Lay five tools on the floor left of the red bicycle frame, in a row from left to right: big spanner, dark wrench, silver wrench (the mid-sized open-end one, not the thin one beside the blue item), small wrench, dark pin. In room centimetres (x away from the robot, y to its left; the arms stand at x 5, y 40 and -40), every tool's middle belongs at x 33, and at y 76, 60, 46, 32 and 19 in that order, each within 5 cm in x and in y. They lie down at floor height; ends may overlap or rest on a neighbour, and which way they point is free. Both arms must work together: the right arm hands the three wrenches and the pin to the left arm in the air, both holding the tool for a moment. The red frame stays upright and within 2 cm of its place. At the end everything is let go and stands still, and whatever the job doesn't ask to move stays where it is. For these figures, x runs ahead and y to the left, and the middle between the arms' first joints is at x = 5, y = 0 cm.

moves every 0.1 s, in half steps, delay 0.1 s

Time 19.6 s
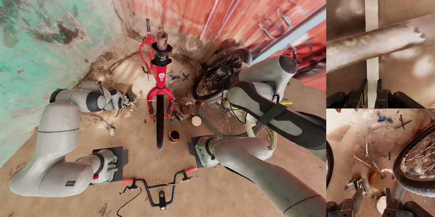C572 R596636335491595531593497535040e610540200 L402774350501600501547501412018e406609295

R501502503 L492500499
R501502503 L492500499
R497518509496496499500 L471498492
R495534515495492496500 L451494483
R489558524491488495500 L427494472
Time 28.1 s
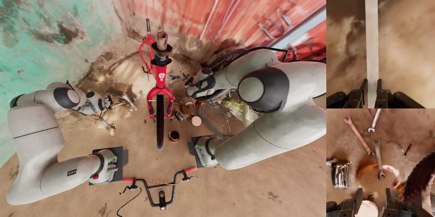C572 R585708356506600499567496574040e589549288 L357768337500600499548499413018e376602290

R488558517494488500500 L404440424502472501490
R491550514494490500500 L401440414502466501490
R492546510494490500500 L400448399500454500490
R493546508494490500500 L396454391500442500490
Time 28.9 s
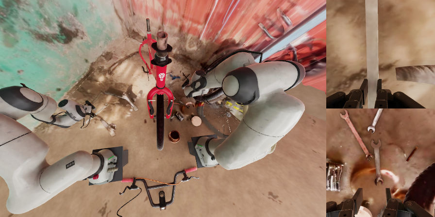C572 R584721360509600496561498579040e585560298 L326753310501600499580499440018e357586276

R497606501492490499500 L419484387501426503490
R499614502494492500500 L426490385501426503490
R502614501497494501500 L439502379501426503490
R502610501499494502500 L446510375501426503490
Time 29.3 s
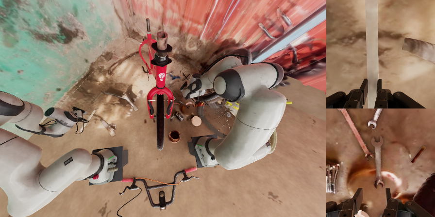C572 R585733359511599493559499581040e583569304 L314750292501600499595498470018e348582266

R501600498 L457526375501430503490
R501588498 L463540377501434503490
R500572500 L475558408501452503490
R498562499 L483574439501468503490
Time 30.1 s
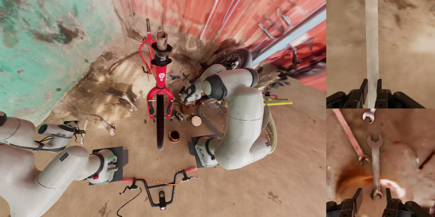C572 R586750359512599493557499582040e581583311 L309757266503600500600497507018e336587253

R495516496498500506500 L476524507501490504490
R493516495498498506500 L478524503501490504490
R495514496 L483524500499492504490
R499512497 L490520499499494504490
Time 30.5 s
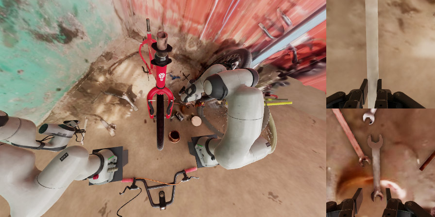C572 R585750359511599493558500582040e582584311 L307759267502600501599498510018e336588253

R500508500 L494514498
L496506499
hold
L500494500
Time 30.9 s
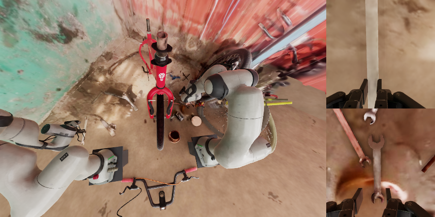C572 R586752359510599492557501582040e584585312 L306762267501600501599499512018e335591254

L500492500
L501492498
L501492496
L501492496
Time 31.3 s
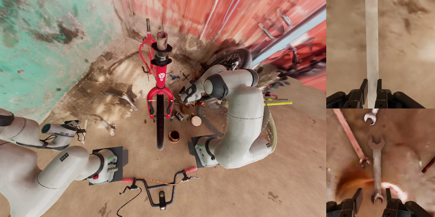C572 R585752359510599493557501582040e584585312 L306762268500600500599500512018e335592255

L501492496
L501492496
L503492497
L505494498
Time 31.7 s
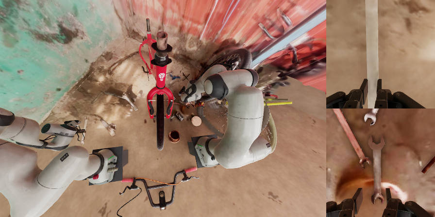C572 R585752359510599493557501582040e584585312 L306762267500600500599500512018e335592255

L507496498
L508496496
L507498498
L504498499
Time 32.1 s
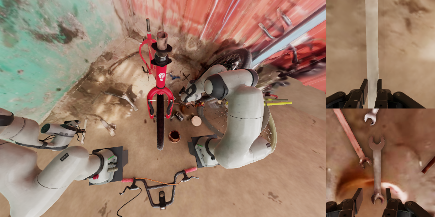C572 R585752359510599493557501582040e583585312 L306761267500600500599500512018e336591255

R503498499
R503498497
R503498497
R503498497
R503498497
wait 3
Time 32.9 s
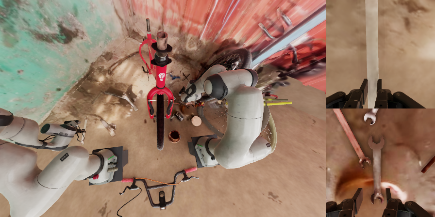C572 R585752359510599493557500582040e583585312 L306761267500600500599500512018e336591255

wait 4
R499510504 L499516502
R499524508 L499532502
R501548509 L499548502
R502574511 L497562501
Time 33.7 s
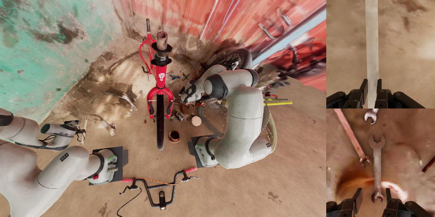C572 R586752359510599492557501582040e583586312 L307761267501600500599499512018e336591255

R505600510 L494568504
R506618513 L492570506
R506614513 L489562507
R505604515 L488554509
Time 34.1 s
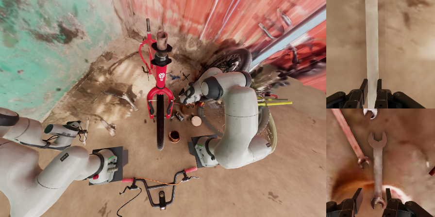C572 R586761357511599491556501583040e583592314 L308767266502600499599498512018e335596255

R505582517 L487544508
R502562518 L487536508
R502546520503504503500 L489530507
R500536517503504503500 L490526505
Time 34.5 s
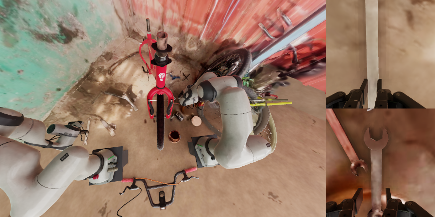C572 R587770357511599491555501583040e582601316 L308770266502600499599498512018e334599256

R499532515503504503500 L492524506
R500530511503504503500 L492524506
R499528508 L492524506503502503528
R500528506 L492522504503502503528
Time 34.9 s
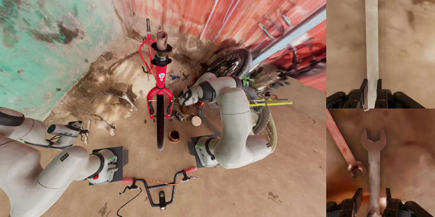C572 R587772358511599492555500583040e582603316 L307771267502600499599498512018e334600256

R500526506 L493494502501502503528
R501526504 L496466501502500501518
R501524504 L498420506502500501506
R499524504 L501382509
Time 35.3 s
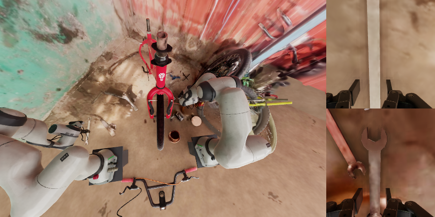C572 R587772357511599492555500583040e582603316 L306772268500600500599500512046e334601256

R499522502 L508354513
R499522502 L516338514
R499522502 L526352509496500492500
R499522502 L532372505494500492500
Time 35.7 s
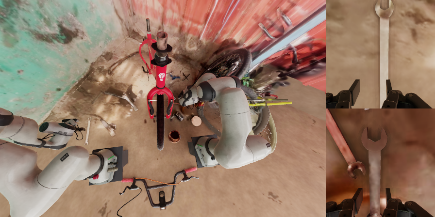C572 R587772357511599492555500583040e582604316 L302757272497600502599502512045e337589255

R499522502 L532412492494502494500
R499520502 L531446483493502495500
R498516506 L528472476493500495500
R495510507 L526484475493500495500
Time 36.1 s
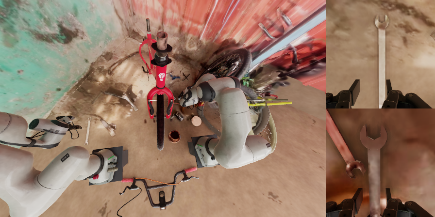C572 R588773357511599493556500583040e583605316 L303745275498600503599501512045e341577254

R494504506 L521486478495500496500
R494504504 L517484481495500496500
R496504501 L514484486
R496504499 L509484493
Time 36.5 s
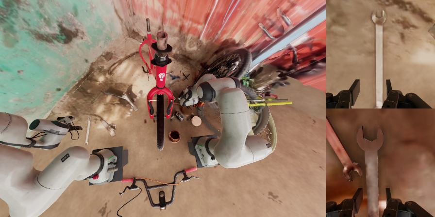C572 R588774358510599493557500582040e584606317 L304745273499600501599500512045e342577255

R496504499 L505486498
R496504499 L504492501
R496504499
R497504497
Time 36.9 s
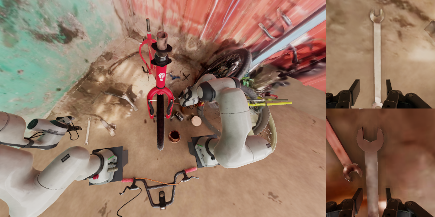C572 R588774358510599493557500582040e584606317 L306743272501600500599500512045e343574255

R497504497 L498506499
R497504497 L497506501
R497504497 L497506501
R497504497 L497506501
R499504497 L497506501
R499504497 L497506501
R499504497 L497506501
R499504497 L497506501
R499504497498500499460 L515480518500502494505
R499504497498500499460 L534456535501502485505
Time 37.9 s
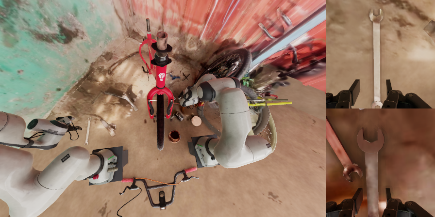C572 R588774358510599493557500582040e584606317 L306743272501600500599499512045e344573255

R499504497498500499460 L561418562502502477505
R500500500500500500474 L500500500500500500500
R500500500500500500482 L500500500500500500500
R500500500500500500482 L498520480
